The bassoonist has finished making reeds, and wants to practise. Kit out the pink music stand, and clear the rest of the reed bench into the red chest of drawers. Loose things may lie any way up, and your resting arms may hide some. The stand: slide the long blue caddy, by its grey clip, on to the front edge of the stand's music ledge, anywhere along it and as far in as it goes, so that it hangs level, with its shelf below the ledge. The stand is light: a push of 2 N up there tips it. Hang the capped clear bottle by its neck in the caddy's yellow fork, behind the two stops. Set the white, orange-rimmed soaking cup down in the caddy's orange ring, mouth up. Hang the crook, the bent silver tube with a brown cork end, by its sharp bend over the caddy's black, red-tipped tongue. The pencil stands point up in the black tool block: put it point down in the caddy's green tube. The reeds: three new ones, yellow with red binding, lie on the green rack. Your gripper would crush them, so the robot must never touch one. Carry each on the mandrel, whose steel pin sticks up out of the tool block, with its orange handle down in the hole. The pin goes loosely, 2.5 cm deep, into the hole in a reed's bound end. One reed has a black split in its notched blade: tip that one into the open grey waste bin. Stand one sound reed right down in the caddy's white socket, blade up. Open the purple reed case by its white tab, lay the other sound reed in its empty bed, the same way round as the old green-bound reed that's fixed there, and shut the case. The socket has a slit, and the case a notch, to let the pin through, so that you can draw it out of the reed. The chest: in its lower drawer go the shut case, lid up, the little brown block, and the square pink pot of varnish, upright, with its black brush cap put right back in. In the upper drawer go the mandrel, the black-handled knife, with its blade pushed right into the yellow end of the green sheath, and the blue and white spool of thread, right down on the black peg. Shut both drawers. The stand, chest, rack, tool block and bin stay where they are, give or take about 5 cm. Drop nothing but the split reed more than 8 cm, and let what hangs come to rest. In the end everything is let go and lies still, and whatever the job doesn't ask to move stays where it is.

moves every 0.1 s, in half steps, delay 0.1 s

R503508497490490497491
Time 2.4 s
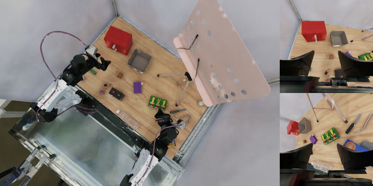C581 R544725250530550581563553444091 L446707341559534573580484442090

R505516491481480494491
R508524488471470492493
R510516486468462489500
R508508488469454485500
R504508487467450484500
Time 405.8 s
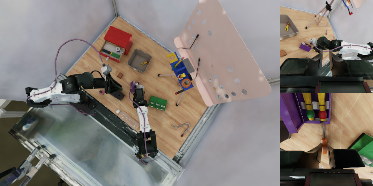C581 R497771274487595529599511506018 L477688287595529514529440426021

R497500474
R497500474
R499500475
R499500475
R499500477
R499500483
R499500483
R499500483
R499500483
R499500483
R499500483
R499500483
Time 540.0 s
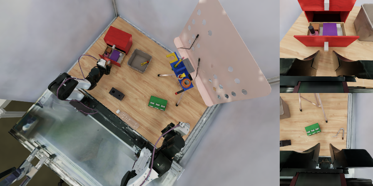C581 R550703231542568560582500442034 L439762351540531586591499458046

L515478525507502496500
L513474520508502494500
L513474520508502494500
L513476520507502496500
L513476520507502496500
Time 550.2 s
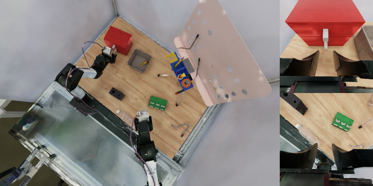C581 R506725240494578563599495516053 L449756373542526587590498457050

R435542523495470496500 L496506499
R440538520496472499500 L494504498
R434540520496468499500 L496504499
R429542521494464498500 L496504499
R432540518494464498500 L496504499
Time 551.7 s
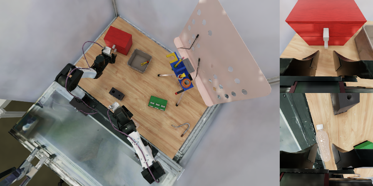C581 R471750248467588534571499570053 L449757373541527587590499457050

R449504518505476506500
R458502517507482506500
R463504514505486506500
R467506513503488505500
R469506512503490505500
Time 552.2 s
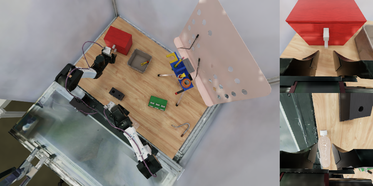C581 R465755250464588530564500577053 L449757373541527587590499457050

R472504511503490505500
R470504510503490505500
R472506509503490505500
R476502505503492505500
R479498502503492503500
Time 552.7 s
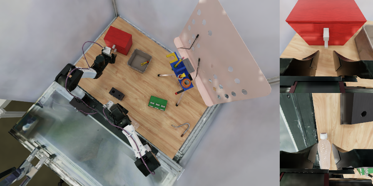C581 R463757251462588530563501578053 L449757373541527587590499457050

R481496501501492502500
R484496497501494502500
R488496499501494502500
R488496499501494502500
R488496499501494502500
R488496499501494502500
R488496499499494502500
R488496499499494502500
R488496497499494502500
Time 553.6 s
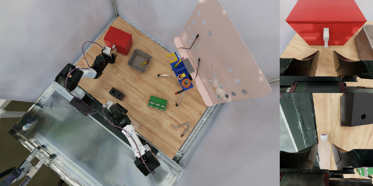C581 R462757252462587530562500578053 L449757373541527587590499457050

R488496497499494502500
R488496497499494502500
R488496497499494502500
R488496497499494502500
R488496499
R490496499
R494496500
R498496501
R498496501
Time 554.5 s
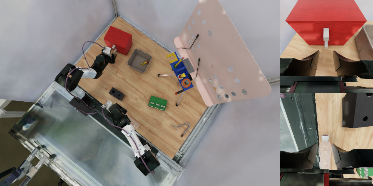C581 R460757251460587529561501580053 L449757373541527587590499457050

R498496501
R498496501
R498496501
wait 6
R495518503
R491530508
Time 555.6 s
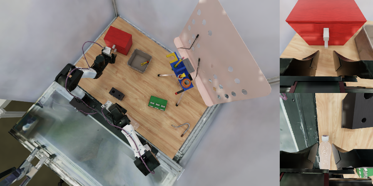C581 R460756252460587529560501580053 L449757373541527587590499457050

R486538511
R488528511
R490524512
R493522510
R493524508
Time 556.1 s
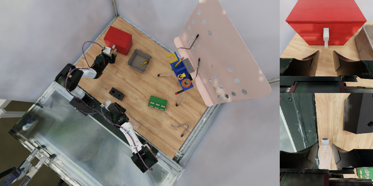C581 R458760253460587528560501580053 L449757373541527587590499457050

R494528507
R497526503
R498526501
R498526501
R500524500
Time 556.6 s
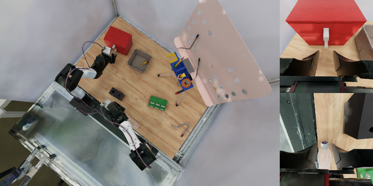C581 R456763255460587529559501581053 L449757373541527587590499457050

R503522497
R506518495
R508516494
R508516494
R509514492
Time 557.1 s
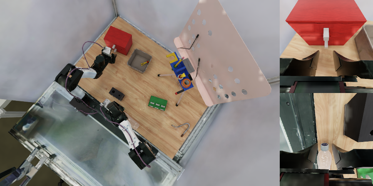C581 R455764256459586529559501581053 L449757373541527587590499457050

R508512494
R508512494
R508512494
R508512494
R508512494
R508512494
R506508495
R504504499
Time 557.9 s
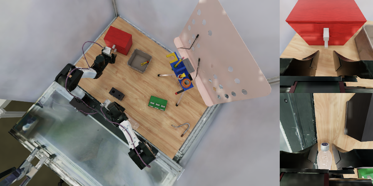C581 R456766255460587528559501581053 L449757373541527587590499457050

hold
hold
R502500501500502500460
R502500501500502500460
R502500501500502500460
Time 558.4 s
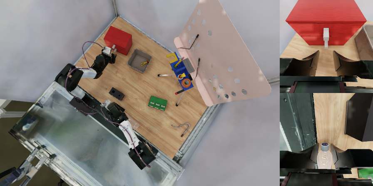C581 R456766255460587529559501581036 L449757373541527587590499457050

R502500501500502500472
R502500501500502500472
R502500501500502500472
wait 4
R502474499
R502450499
R505420504505502504490 L499492483501502498532
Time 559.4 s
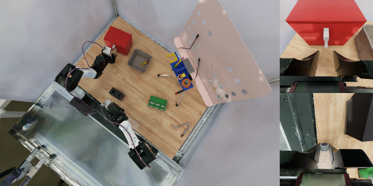C581 R456766255460587528560501580029 L449757373541527587590499457050

R507390510512504508490 L496486465501506496532
R505380520519506514490 L495482455501508496523
R509378526524508517490 L503470440503514490500
R517390528526510518490 L513464429501520488500
R523400530526512518490 L515468421500524485500
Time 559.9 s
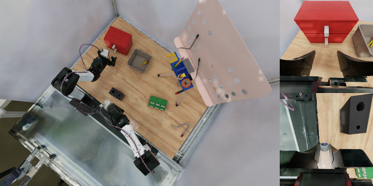C581 R457751255455582536561499579029 L446752365544524587589498455081

R522400531527512521490 L522464417499528483500
R520400531529512521490 L525468414498530485500
R520402531529512521490 L527474408496532484500
R520402533531512524490 L528474406496534486500
R520400533533510524490 L528478406494534486500
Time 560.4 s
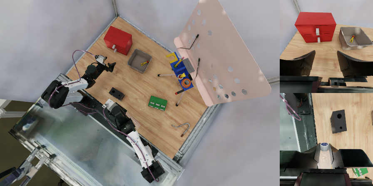C581 R460737259450572549566495575029 L448742351557514581582491444081

R518402532533510524490 L528480406491534487500
R518402532533510524490 L530482405491536487500
R516404530532510526490 L528486404491536489500
R517404528532510526490 L528490406491536489500
R515402527534508527490 L528494406488536490500
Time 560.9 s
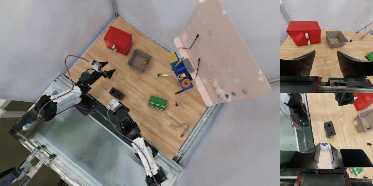C581 R465721265447554565574492567029 L452730333573501568567484428081

R515398527534508527490 L529494407488536492500
R515396527534508527490 L529494408490536493500
R515396527534508527490 L529494408490536493500
R515392525536508527490 L528496410489534495500
R516390523536506525490 L529494415491534495500
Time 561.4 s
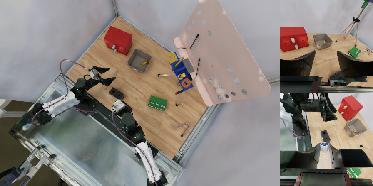C581 R468709269446538575579492561029 L455721318584490553551479416081

R519376527542508529490 L533482403492536491500
R525364528545510532490 L537472396493538488500
R526350531550512536490 L541456387496540484500
R529340529552512536490 L542444391497538480500
R529334527554512537490 L544430398500534477500
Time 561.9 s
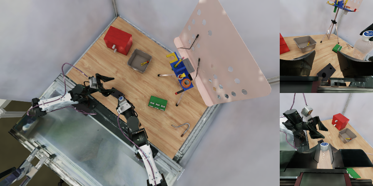C581 R473691275449513585585494552029 L462714293595481525520475405081

R532330526556514537490 L548410401502534471500
R524356517546510528490 L534420439501520475500
R523358515546510528490 L538406442503518470500
R527360516545512526490 L543396440503520468500
R525380514537512521490 L545404445505518470500
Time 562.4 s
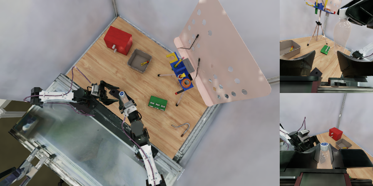C581 R475675279453488587588498547029 L469706277596471506499473404081

R524400509531510515490 L539420459505514476500
R520420502522508511490 L524436482504506480500
R519432499519506508490 L516442488503504482500
R517440499517506507490 L518446489504504485500
R516444501515506504490 L521456485503504488500
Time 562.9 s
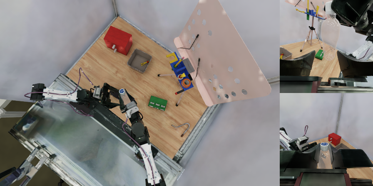C581 R477669280455480587589499545029 L474700272594465501491474404081

R515446500513506504490 L522462483505504491500
R515448500513506504490 L519468485504504493500
R515448500513506504490 L515472490504502493500
R515450500513506504490 L512472495504502493500
R515448500513506504490 L510472495504502493500
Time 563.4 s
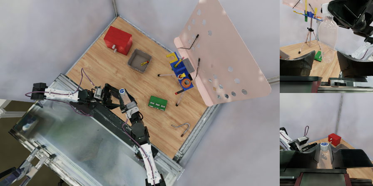C581 R477669280456479587589499545029 L476698271593464499489474404081

R515450500513506504490 L510476495504502495500
R515450500513506504490 L510476495504502495500
R515448500513506504490 L510478495
R515450500513506504490 L510478495
R515450500513506504490 L510478495
R515450500513506504490 L510478495
R515450500513506504490 L512480495
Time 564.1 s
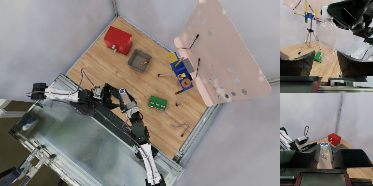C581 R477669280456479587589499545029 L476697271593463499489474404081

R515450500513506504490 L512480495
R515452500512506503490 L512480495
R511466499510504503490 L510480495
R506484500 L510478495
L507480496
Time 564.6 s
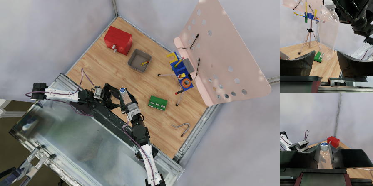C581 R478662280458473587590498543029 L476697271593462499489474404081

R501504502 L506486495
R501504502 L506488495
R499504502 L506488495
R499504502 L506488495
R499506502 L506488495
R499504502 L505488497
R499506502 L505490497
R499506502 L505492497
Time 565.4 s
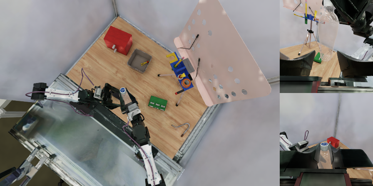C581 R479662280458473587590498543029 L477696271592462499489475404081

R499506502 L504492495
R499506502 L504494495
R499506502 L504494495
R499506502 L503494497
R499506502 L504494495
R500504500 L504494495
R500504500 L503494497
R500504500 L520484495
L533478495
R500504500 L541472495
R500504500 L530478496502500499500
R500504500 L526486497
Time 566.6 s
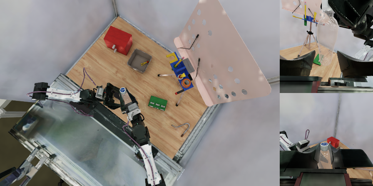C581 R479662280458473587590498543029 L481693271592462499489475404081

R500504500 L520480497
R500504500 L523482499
R500504500 L523486499
L519488499504500499500
R500504500 L520486497
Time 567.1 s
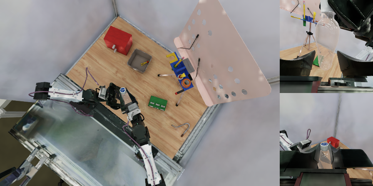C581 R479662280458473587590498543029 L485691270592462499489475404081

R500504500 L520486497
L518490497
L511492499
L507492498
L505492497
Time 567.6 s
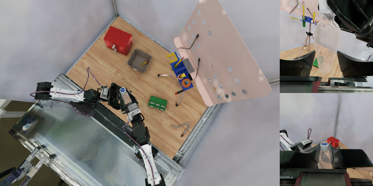C581 R479662280458473587590498543029 L487690270593462499489476404081

L505492497
L505492497
L505494497
L503494497
L502496499
L502498499
L503498497
L503498497
L503498497
L503498497
L503498497
L503498497
L503498497
L503498497
L503498497
L503498497
L503498497
L503498497
L503498497
L503498497
L503498497
L503498497
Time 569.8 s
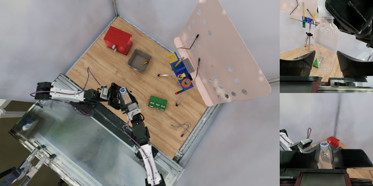C581 R478662280458473587590498543029 L487690270592461499489476403081

hold
hold
L500500500501500498460
L500500500500500500460
L500500500500500500460
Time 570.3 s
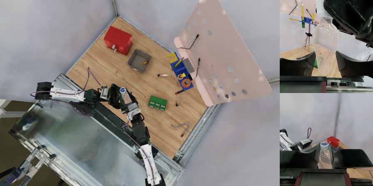C581 R478662280458473587590498543029 L488690270592461498488477403065

L499500498500500500460
L499500498500500500460
L498500499500500500460
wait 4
R500500500500500500519
R500500500500500500519
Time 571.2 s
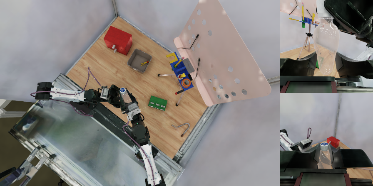C581 R478662280458473587590499543029 L488690270592461498489477403059

R500500500500500500519
hold
hold
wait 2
R508504486
R515510471
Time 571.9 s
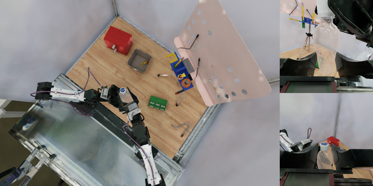C581 R479662280458473587590499543047 L488689270592461498489477403059

R526518445
R532518426
R524514438
R508510465 L520506523501494502490
R494512492494494498500 L541508545505486506490
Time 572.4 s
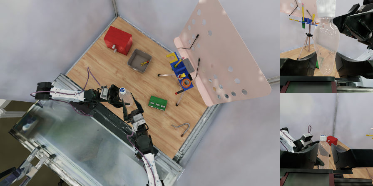C581 R485663269461470587592498540047 L488689270592461498489477403059

R489522509490494497500 L543508544505486506490
R489522509490494497500 L551504554507482504490
R490516507492494498500 L551500554508482502490
R490512505494494498500 L561498570510478503490
R491510504496494499500 L565498577510476503490
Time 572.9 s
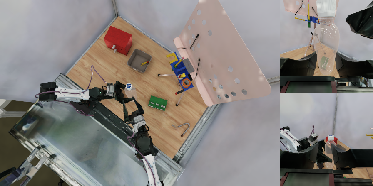C581 R485664269461471588592498540047 L496692279594466506499480402059

R489510503496494499500 L546494555508482500490
R491510504496494499500 L544494555508482500490
R491510504496494499500 L547494560508480500490
R489510503496494499500 L541494554507482498490
R489510503496494499500 L544498563508478500490
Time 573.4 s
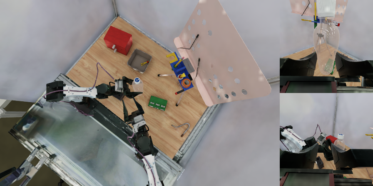C581 R485664269461472588592498540047 L506693288594468514509486401059

R491510504496494499500 L545500565508478500490
R489510503496494499500 L559494578510474501490
R489510503496494499500 L562498587510472503490
R491510504496494499500 L562504587509470505490
R489510503496494499500 L562508587509470505490
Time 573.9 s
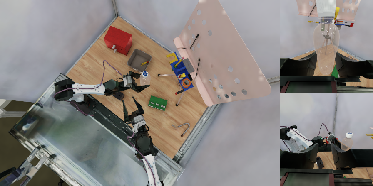C581 R485664269461472588592498540047 L517693301592469524523492403059

R489510503496494499500 L545510565507476506490
R491510504496494499500 L543516567506476508490
R489510503496494499500 L541516566506476508490
R489510503496494499500 L537512559505480506490
R491510504496494499500 L538516557502482507490
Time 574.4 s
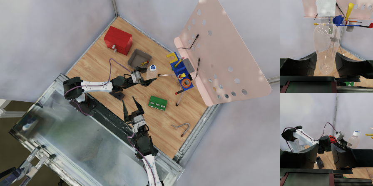C581 R485664269461472588592498540047 L526693310589469532533497406059

R489510503496494499500 L536520548502486507490
R489510503496494499500 L537514544501488504490
R491510504496494499500 L529514538501490504490
R489510503496494499500 L524518532498492506490
R489510503496494499500 L521516529499492504490
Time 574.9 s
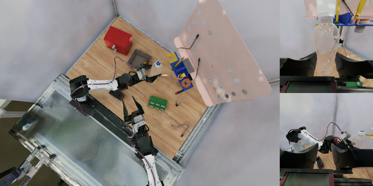C581 R485664269461472588592498540047 L532694316588470536538499408059

R491510504496494499500 L523512528499494504490
R489510503496494499500 L523514528499494504490
R489510503496494499500 L521516527499494504490
R491510504496494499500 L521514527499494504490
R489510503496494499500 L520516525497496503490
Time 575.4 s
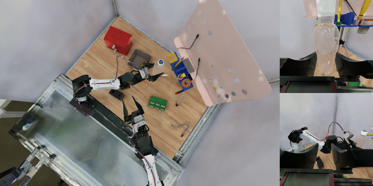C581 R485664269461472588592498540047 L536693318588469537539500408059

R489510503496494499500 L514516523497496503490
R489510503496494499500 L509516519
R489510503496494499500 L508516517
R489510503496494499500 L508516515
R489510503496494499500 L506516514
R489510503496494499500 L506516516
R489510503496494499500 L506516516
R491510504496494499500 L506516516
R491508504496494499500 L506516516
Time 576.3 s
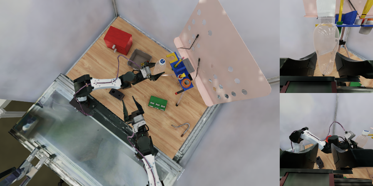C581 R485664269461472588591498540047 L537693319588470537539500408059

R493506502 L506516514
R498502501 L506514514
L504508509
L503500505
L501498504
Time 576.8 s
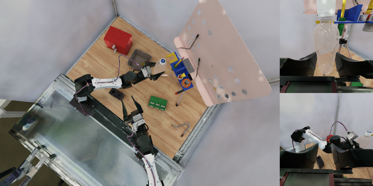C581 R484665269459473587591498542047 L538695320588471538540500408059

L501498504
L501500504
L501500504
R499496498 L501500504
R499496498
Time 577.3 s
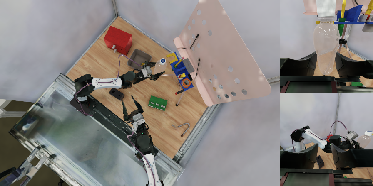C581 R484666270458474587590498543047 L538695320588471538540500408059

R501494498 L501500504
R501494498
R501494498 L501500504
R501494498
R501494498
R501494498
R501494498
R501494498
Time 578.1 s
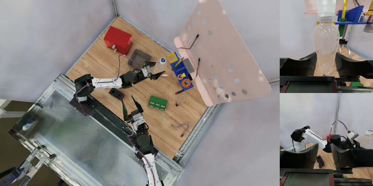C581 R484666270458474587590498543047 L538695321587471539541500409059

R501494498
R501494498
R501494498 L503504503
R501494498 L507506506502498501490
R501494498 L508510509
R501494498 L510510509
R499494498 L510504509
R501496498 L512496510
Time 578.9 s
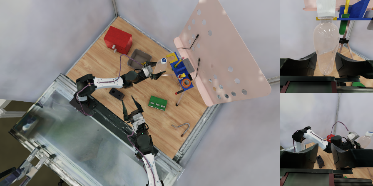C581 R484666270458474587590498543047 L539698322588473540541500409059

R501496498 L514492508
R499496498 L514492508
R499496498 L515496506
R499496498 L515498506
R499496498 L512500503
